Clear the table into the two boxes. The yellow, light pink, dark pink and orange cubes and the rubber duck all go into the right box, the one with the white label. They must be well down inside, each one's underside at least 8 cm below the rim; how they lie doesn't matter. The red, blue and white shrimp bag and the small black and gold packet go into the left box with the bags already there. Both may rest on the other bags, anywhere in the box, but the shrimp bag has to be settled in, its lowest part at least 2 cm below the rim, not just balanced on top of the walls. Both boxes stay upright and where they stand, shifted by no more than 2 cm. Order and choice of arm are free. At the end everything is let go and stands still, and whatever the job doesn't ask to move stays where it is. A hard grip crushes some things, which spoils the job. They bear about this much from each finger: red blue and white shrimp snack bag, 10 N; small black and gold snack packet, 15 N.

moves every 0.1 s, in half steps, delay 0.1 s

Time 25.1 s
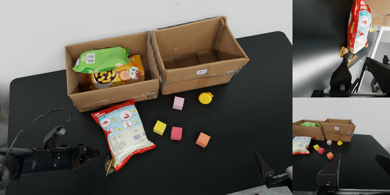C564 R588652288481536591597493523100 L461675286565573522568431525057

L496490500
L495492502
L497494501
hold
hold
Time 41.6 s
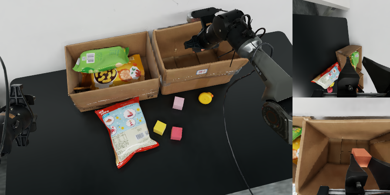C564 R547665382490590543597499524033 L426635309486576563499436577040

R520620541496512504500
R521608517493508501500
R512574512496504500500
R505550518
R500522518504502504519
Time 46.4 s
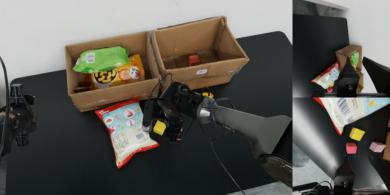C564 R526676313512599508511491599060 L426635309486576563499436577040

R504508496498496495500
R504506497
R501506498
hold
hold
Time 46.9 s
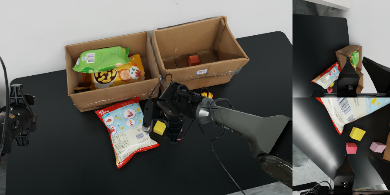C564 R527677313513599508510491599060 L426635309486576563499436577040

hold
hold
hold
hold
R505528498496502496500
R512558499492502489500
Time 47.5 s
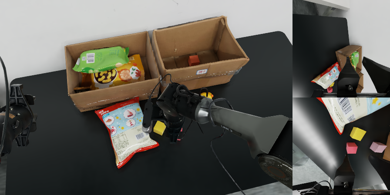C564 R527678313514599507510491599060 L426635309486576563499436577040

R515576501489502486500
R515582501489504486500
R513566502492502489500
R509550504495504493500
R505528507499504497466
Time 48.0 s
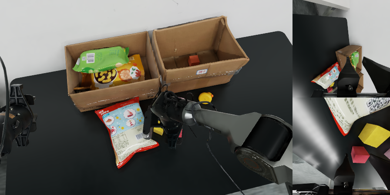C564 R529692311524597500509498600060 L426635309486576563499436577040

R502512510502504501466
R502502510503502504479
R500500509503502504493
R500500509501504503493
R503500508501504503493
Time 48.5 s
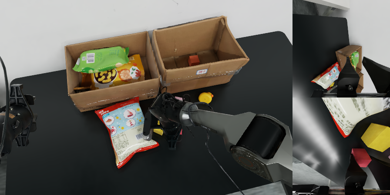C564 R529694311525597499509499600034 L426635309486576563499436577040

R501500507
R500500504
hold
hold
hold
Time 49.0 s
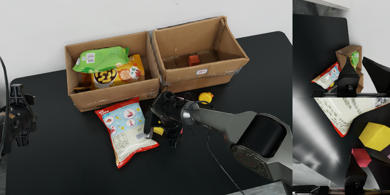C564 R530694312524597499510498599034 L426635309486576563499436577040

hold
R499464497504500504490
R497426496508500511490
R489386526517516524504
R481366556523530534500
R482358576524546541490
R481354584524554546490
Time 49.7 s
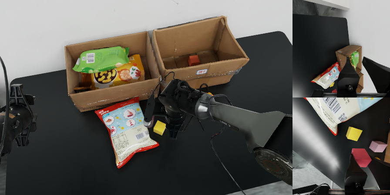C564 R527677318510599509520489597034 L426635309486576563499436577040

R482350585523556549504
R484350581520556550500
R492352588517556551490
R500354594516556553490
R513384609514556547504
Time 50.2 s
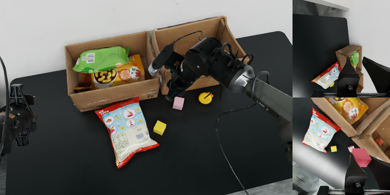C564 R524648337484595527560488579034 L426635309486576563499436577040

R523412621510556543500
R533474628501554534490
R541532630490550529490
R541586621485540522504
R538612613487530518500
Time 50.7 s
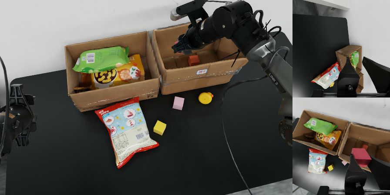C564 R530639364473587540587504549034 L426635309486576563499436577040

R530624602496512507490
R523624598507496499490
R518622576518464478504
R513618555525440463500
R505600529527424451490
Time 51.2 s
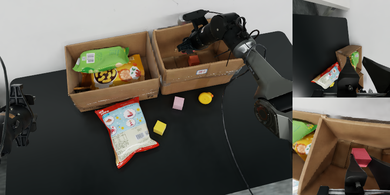C564 R538669383475589539585501553034 L426635309486576563499436577040

R500582518527418446490
R497566510523426449504
R492556507520434454500
R486552506514456471490
R484548510507476486490
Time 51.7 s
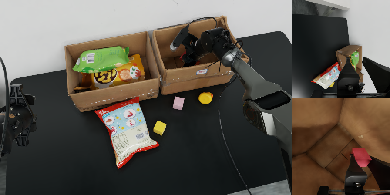C564 R541685386483590540547472583034 L426635309486576563499436577040

R485530508504490496518
R487512505503496499518
R490500502503496499512
R489494504
R490496502
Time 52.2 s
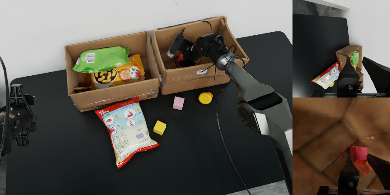C564 R540689387483590540545471585050 L426635309486576563499436577040

R489498499
R494500499
hold
hold
hold
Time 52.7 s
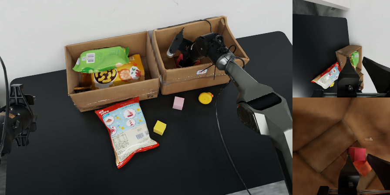C564 R539689387483590541544469585050 L426635309486576563499436577040

hold
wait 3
R504472493498508504500
R507442486497514510500
R504414497497538530500
R498396513497560547500
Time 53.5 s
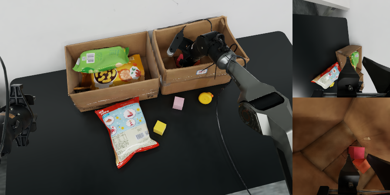C564 R539683386482589542549471582050 L426635309486576563499436577040

R490380506493570559500
R491368496487572563500
R485358463491544545500
R478356436495514524500
R475372407503474495500
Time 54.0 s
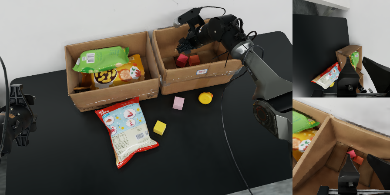C564 R536660384473584547581494558050 L426635309486576563499436577040

R472388390510448476500
R472420386515430461512
R479446389517422453512
R490478403516420450506
R497496411515420447500
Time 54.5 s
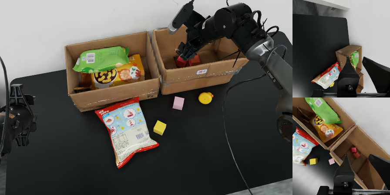C564 R531639363471586542544473586061 L426635309486576563499436577040

R502512420513420446500
R502518425511420447500
R503524430510418449500
R502526432510416449500
R504530433509416451500
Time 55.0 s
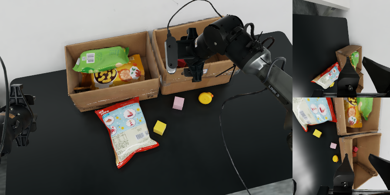C564 R530642349480592534478462590061 L426635309486576563499436577040

R505534431507416450500
R509548437505416449500
R510562445503416448500
R510586462503418448500
R508604479507418450500
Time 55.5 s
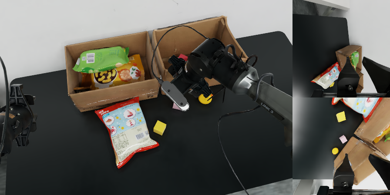C564 R530650338493595529425476561061 L426635309486576563499436577040

R504620500509428455500
R505628513508440462500
R505610518505462476500
R505590518504480488500
R504554511502492496500
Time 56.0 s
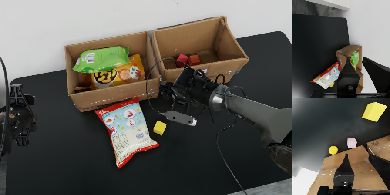C564 R530672338505595532403497523061 L426635309486576563499436577040

R504528504
R505512498
R506508496
R506508496
R506508496
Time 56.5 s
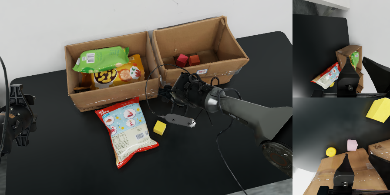C564 R529676339504594533402497520061 L426635309486576563499436577040

R505506498
R504504500
hold
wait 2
R503528508
R504558515
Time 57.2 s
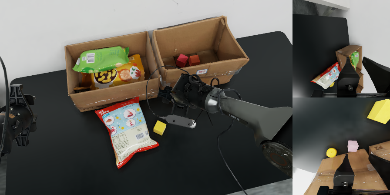C564 R530678339504594533402498519061 L426635309486576563499436577040

R504578520
R505584521
R503568517
R502552514
R500528509500500500466
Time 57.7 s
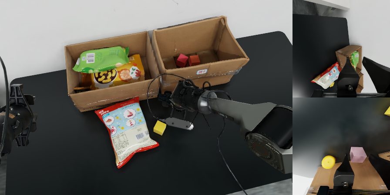C564 R531693342505594533402498520061 L426635309486576563499436577040

R499512506500500500466
R498502504500500500479
R497498505501500503494
R497498505501500503494
R498498504502500501494
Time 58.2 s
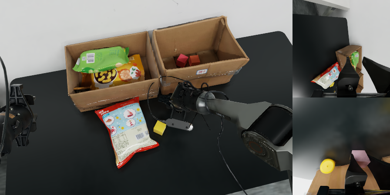C564 R531695342505595532402498520034 L426635309486576563499436577040

R497498501500500500504
hold
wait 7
R501464494
R503430490499498497500
R507380477496498498500
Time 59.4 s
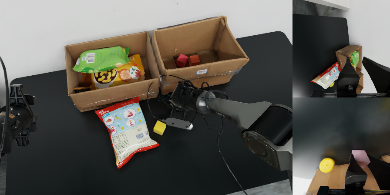C564 R531693343505594533402498519034 L426635309486576563499436577040

R509348469495500497500
R512330468496514507500
R512326472499526515500
R512330488505546529500
R512334504510560538500
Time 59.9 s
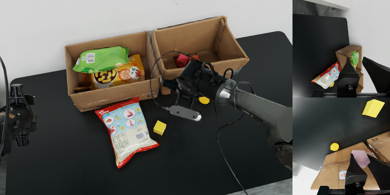C564 R532662339503595532404494527034 L426635309486576563499436577040

R514362540517576546500
R520390572521586548500
R527426589521592548500
R533452592517594546500
R534480588511594546500
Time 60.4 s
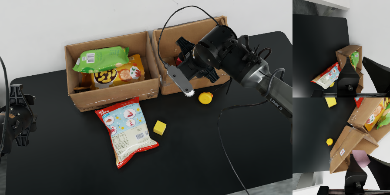C564 R535637350494589545438462568034 L426635309486576563499436577040

R535494587508592546500
R534508579506592547500
R532518576505590549500
R530526571501590552500
R528530570502590555500
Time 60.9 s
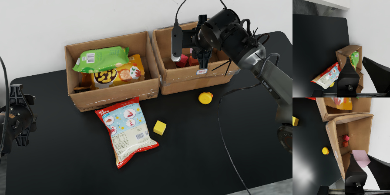C564 R541640366499586551511449586034 L426635309486576563499436577040

R526534569501588556500
R524538570502588559500
R524550577501586561500
R527558585502586563500
R538586586502550537500
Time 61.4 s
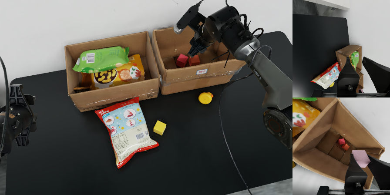C564 R546650378499586551569463563034 L426635309486576563499436577040

R545608580502514510500
R547606559502468479500
R543592539501440458500
R539570526501424449500
R537562520498420445500
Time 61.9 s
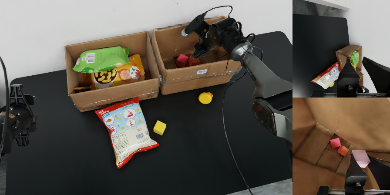C564 R555673390500587549560461570034 L426635309486576563499436577040

R540564518498426450500
R542568519497434456500
R532558520500460473500
R521554521502480487500
R509528518504494497519
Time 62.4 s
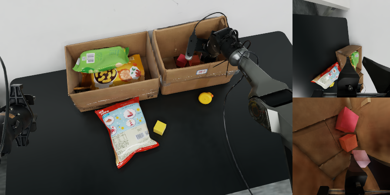C564 R561687392502589545518455588034 L426635309486576563499436577040

R505506516505498498519
R503490513506500501512
R504488511
R505490509
R505490507
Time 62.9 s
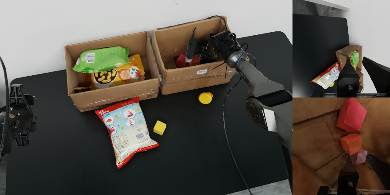C564 R561690393502589546516455588051 L426635309486576563499436577040

R506492505
R505494503
R504494502
R502496501
hold
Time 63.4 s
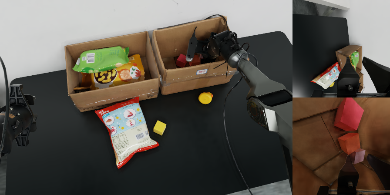C564 R562689394502588547516453587051 L426635309486576563499436577040

hold
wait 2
R498466490500508504500
R495434482501516507500
R473414487506540528500
R451410491512560544500
